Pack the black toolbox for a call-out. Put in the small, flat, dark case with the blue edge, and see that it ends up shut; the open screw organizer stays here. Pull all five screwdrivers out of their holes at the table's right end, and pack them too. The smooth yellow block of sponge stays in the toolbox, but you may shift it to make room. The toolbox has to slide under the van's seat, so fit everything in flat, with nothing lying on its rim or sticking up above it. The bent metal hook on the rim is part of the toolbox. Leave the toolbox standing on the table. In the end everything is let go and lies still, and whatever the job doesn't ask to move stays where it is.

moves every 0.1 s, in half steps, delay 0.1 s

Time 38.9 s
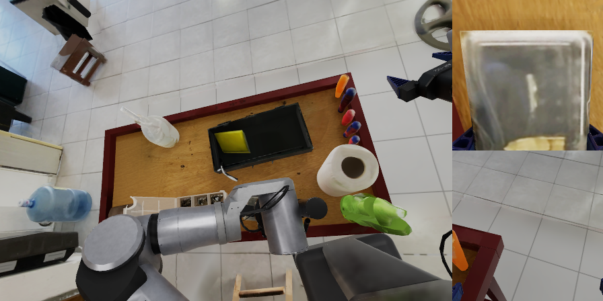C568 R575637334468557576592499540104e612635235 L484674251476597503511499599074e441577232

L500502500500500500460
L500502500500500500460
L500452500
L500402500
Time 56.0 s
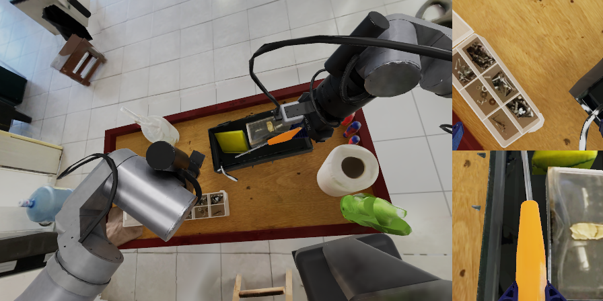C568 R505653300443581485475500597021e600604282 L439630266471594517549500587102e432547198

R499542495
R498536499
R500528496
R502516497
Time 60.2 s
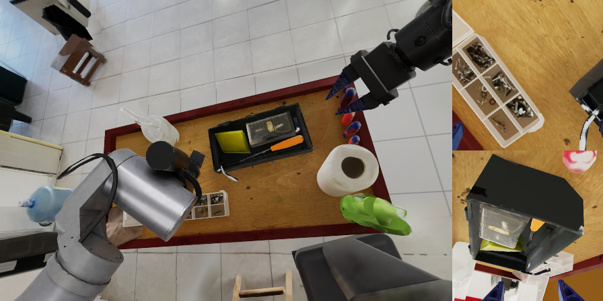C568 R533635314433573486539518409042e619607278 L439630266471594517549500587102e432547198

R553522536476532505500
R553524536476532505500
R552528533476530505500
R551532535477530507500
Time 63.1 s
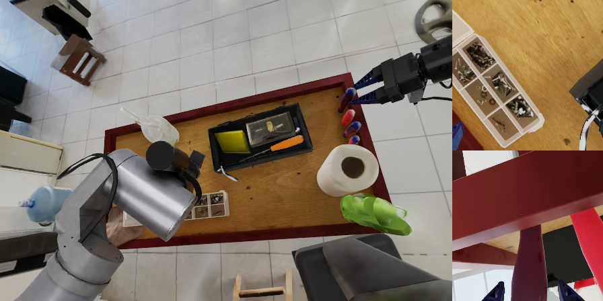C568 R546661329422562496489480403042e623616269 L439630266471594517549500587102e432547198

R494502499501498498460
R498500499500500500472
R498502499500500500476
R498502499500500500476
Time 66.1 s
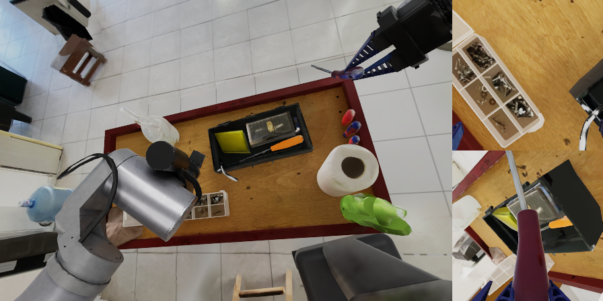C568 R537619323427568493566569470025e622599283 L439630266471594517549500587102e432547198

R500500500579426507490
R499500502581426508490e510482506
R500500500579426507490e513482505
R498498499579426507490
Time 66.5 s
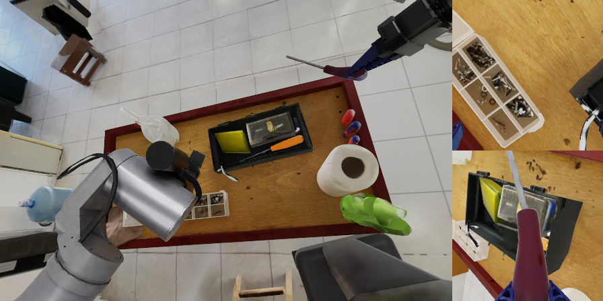C568 R537619323427568493556566550025e623596284 L439630266471594517549500587102e432547198

R497498498581426508490
R497498501581426508490
R480518483547452499490
R458534469517478491490
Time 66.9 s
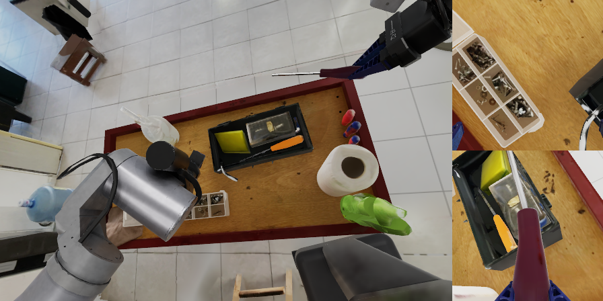C568 R536620322428569493519530594025e622596284 L439630266471594517549500587102e432547198

R445538456508482491490
R462522471506486494490
R462524471506486494490
R454532468508486491490
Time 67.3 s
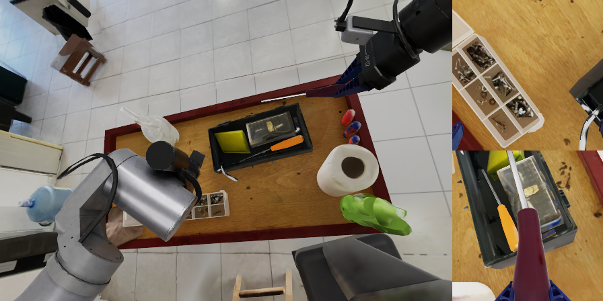C568 R528626316433573489511524596025e617597285 L439630266471594517549500587102e432547198

R445538456508482491490e463498508
R462524471506488494490e475494506
R463526472506486494490
R453532466508484491490
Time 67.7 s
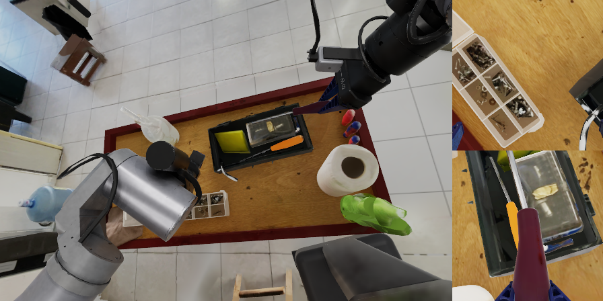C568 R520633309439578486503519598025e611597286 L439630266471594517549500587102e432547198

R445538456508482491490
R462524471506488494490
R466530475504490493490
R461540472507488492490
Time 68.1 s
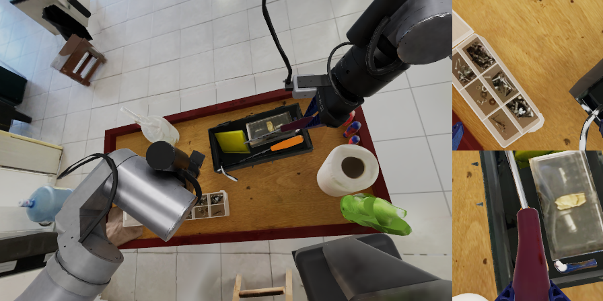C568 R512639303445582485495515599025e603598286 L439630266471594517549500587102e432547198

R455546462505484491490
R470556476503490495490
R481566489504494498490
R493562491
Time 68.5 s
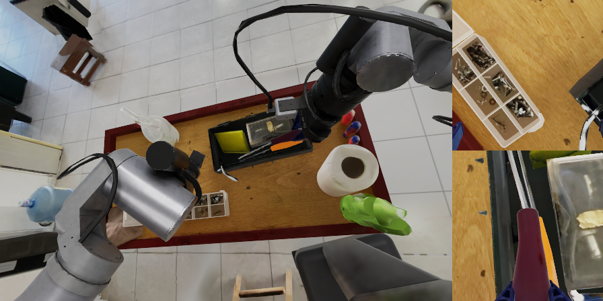C568 R506651298449584484488512599025e597600284 L439630266471594517549500587102e432547198

R493546491
R498538496
R499528497
R498516496
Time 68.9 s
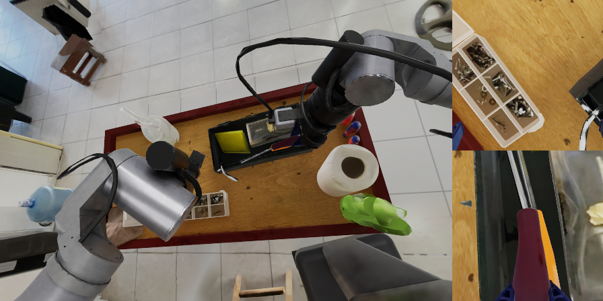C568 R505658298450585483487512598025e596603283 L439630266471594517549500587102e432547198

R495506497500500500514
R498502496500500500507
R498502496500500500505
hold
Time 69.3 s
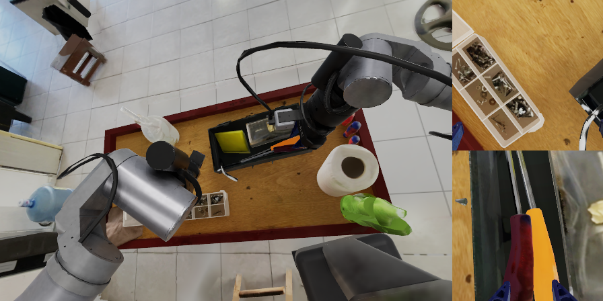C568 R505659298449585484488512599032e596604282 L439630266471594517549500587102e432547198

hold
hold
hold
R511466502
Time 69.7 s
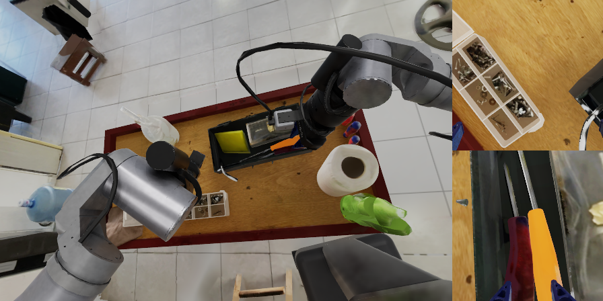C568 R505659298449585484488512599031e597603283 L439630266471594517549500587102e432547198

R520430505
R523406516
R521406515
R524408514502500501505
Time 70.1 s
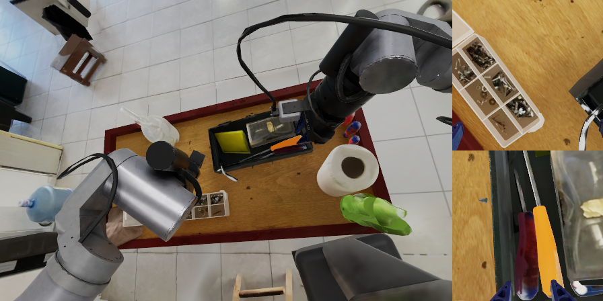C568 R509644298450585483488513598031e599598286 L439630266471594517549500587102e432547198

R524408514502500501505
R515442511
R503478506
R502496501
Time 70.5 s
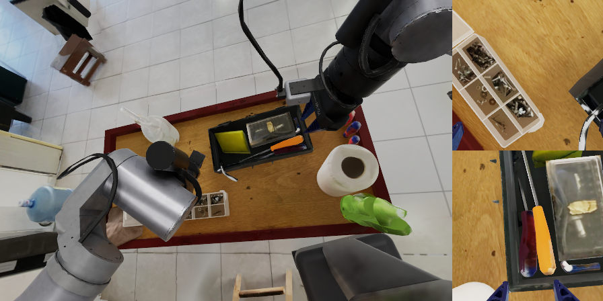C568 R512633300450585483487512598035e600593288 L439630266471594517549500587102e432547198

R502496504
R502498504
R502498504
R501498503
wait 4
R500498500476540493500
R500500500452580483500
R497500498443592483500
R497500498445592484500
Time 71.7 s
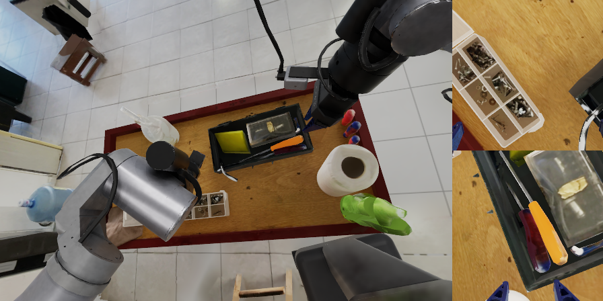C568 R513632300450585484535537586035e599593288 L439630266471594517549500587102e432547198

R499502497443592483500
R499504497444592481500e506500501
R499502497444592481500e511500502
R500502500446592482500
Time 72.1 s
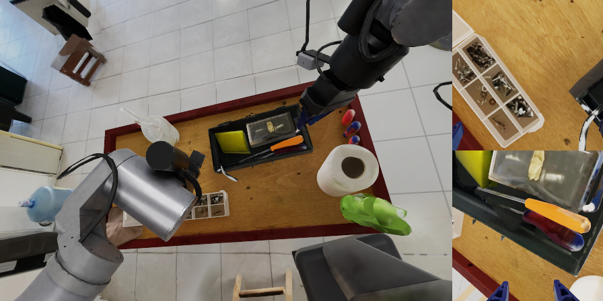C568 R513632300450585483582553522035e599595287 L439630266471594517549500587102e432547198

R498502499445592484500
R498502499446592482500
R497502498444594481500
R498502496445592484500
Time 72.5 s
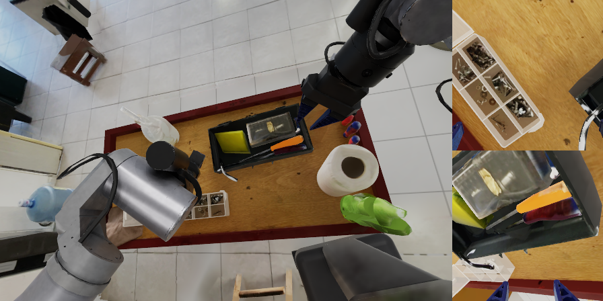C568 R513632301450585484575534443035e602597286 L439630266471594517549500587102e432547198

R499502495445592484500e517514494
R498502496445592484500e516510496
R527508505468566495500
R557514510493540508500
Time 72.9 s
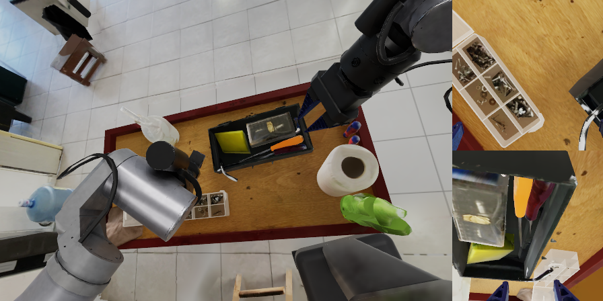C568 R514633301448584485528501404035e607601284 L439630266471594517549500587102e432547198

R548510509501522505500
R544512500500524507500
R556514500500532512500
R547518499499522506500
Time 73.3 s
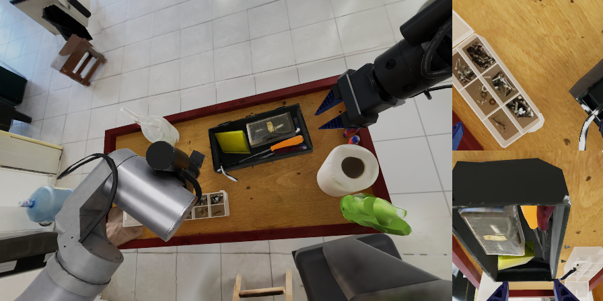C568 R526635303441581497507502400035e621608277 L439630266471594517549500587102e432547198

R541516494500522507500
R552520494501532510500
R546522490499522506500
R540520487499522506500
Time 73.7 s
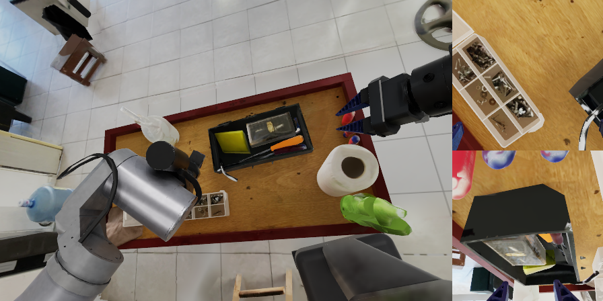C568 R535639302438578507490501400035e633614265 L439630266471594517549500587102e432547198

R552526486499530509500
R544526484499522506500
R540524479500522507500e530526413
R542526480502526508500e527528398
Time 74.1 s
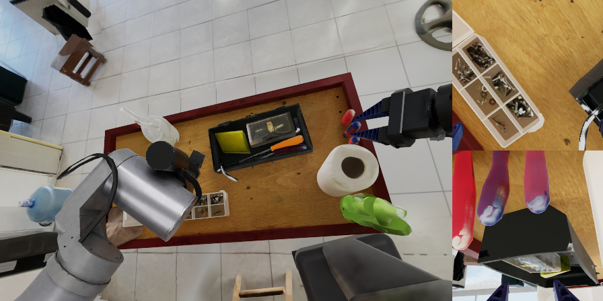C568 R544643300436575520472502404035e642618250 L439630266471594517549500587102e432547198

R541530473498524508500
R531522479498520508500
R524518482499516506500
R519514483500512504500
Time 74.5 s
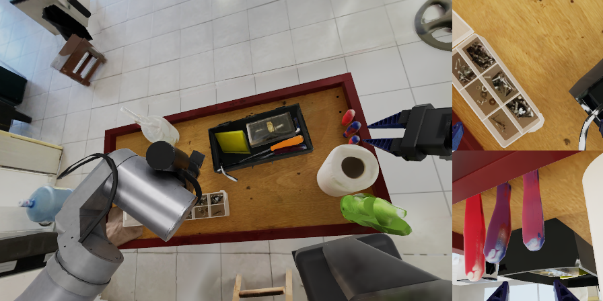C568 R551649296437572528459499409035e646621234 L439630266471594517549500587102e432547198

R514510487500510504500
R511508490498508503500
R509508493499508502500
R507506495501506503500
